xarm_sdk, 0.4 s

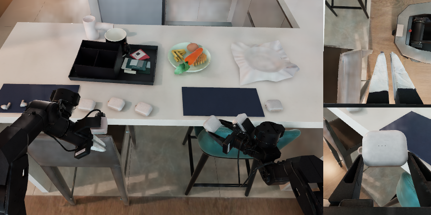R 468 -158 54, 61 75 -23, 78 -63 2, 59. L 362 205 68, 9 -60 -80, -99 -15 0, 8. Camera 5 15 751, 61 2 -79, 6 -100 2
right.set_servo_cartesian([467.6, -158.4, 54.2, 176.0, -76.7, 54.9])
right.set_gripper_position(500)
left.set_servo_cartesian([362.0, 205.3, 68.2, -179.7, -37.1, -81.7])
left.set_gripper_position(65)

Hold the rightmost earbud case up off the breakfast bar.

right.set_servo_cartesian([450.5, -98.2, 44.2, 176.4, -79.5, 62.6])
right.set_gripper_position(160)
left.set_servo_cartesian([362.2, 203.6, 66.9, -180.0, -34.3, -82.3])
left.set_gripper_position(66)
